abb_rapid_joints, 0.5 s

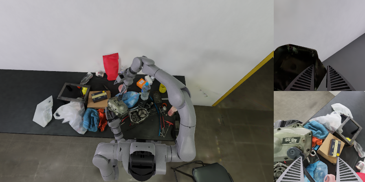R joints 50 1 -134 -67 85 6 64, 480 199 509, -10 50 -86, 79 56 24, 80. L joints 117 -6 -6 -93 -116 60 -70, 345 272 423, 61 26 75, -55 82 16, 29. Camera -97 23 1524, 48 2 -88, 4 -100 0
T_ROB_R: MoveAbsJ [49.6,0.6,-134.4,-67.2,85.2,5.6,64.1], vmax, fine, tool0;
T_ROB_R: g_MoveTo 80.4;
T_ROB_L: MoveAbsJ [116.9,-5.8,-5.7,-92.9,-115.7,59.8,-70.3], vmax, fine, tool0;
T_ROB_L: g_MoveTo 29.5;

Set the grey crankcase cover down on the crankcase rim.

T_ROB_R: MoveAbsJ [54.5,0.7,-133.0,-75.8,97.4,-18.4,62.0], vmax, fine, tool0;
T_ROB_R: g_MoveTo 82.0;
T_ROB_L: g_MoveTo 0.0;
